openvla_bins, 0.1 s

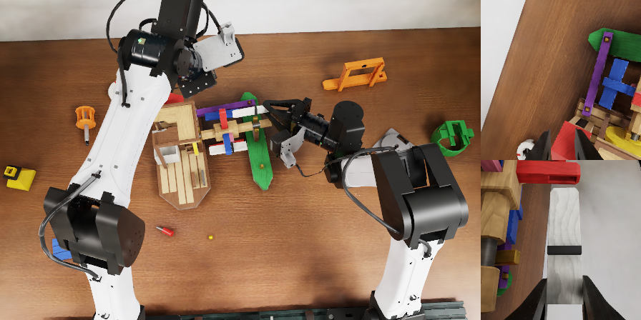R 64 -115 888, -83 -45 33, -3 -55 -83, 22. L -76 -179 788, 18 -14 97, 42 91 5, 17. Camera 914, 0 -37 -93

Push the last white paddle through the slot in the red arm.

126 127 127 124 130 128 0 128 128 128 128 128 128 47
